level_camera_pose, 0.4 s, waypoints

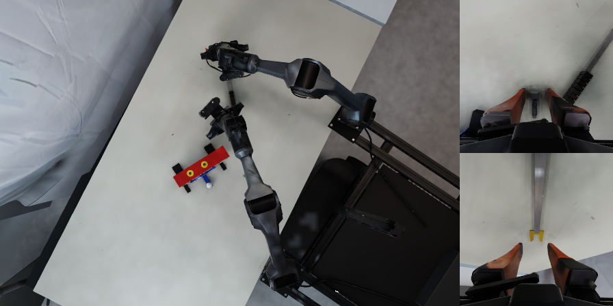R -30 1434 434, -8 90 42, -98 0 -20, 44. L -40 1454 190, -23 94 24, 71 -1 71, 38. Camera 1469, 0 100 4, 100 0 0
R492859358492590542402500480044 L490864297477594524571499571038

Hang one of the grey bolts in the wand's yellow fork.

R492855358490591541416470545045 L490864297476594524570499571005
